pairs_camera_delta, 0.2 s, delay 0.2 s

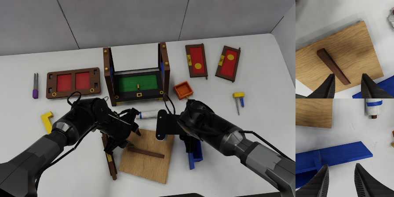R 122 90 678, 9 22 97, 8 -97 21, 31. L -45 121 688, 40 43 81, 55 -82 16, 30. Camera 760, 1 -37 -93

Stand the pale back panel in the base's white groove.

R: position x=-8 y=+31 z=-4 rotation rx=-9.5 ry=+2.1 rz=-8.7 grip=-1 | L: position x=-29 y=+29 z=+18 rotation rx=-13.0 ry=+5.1 rz=-12.5 grip=+1
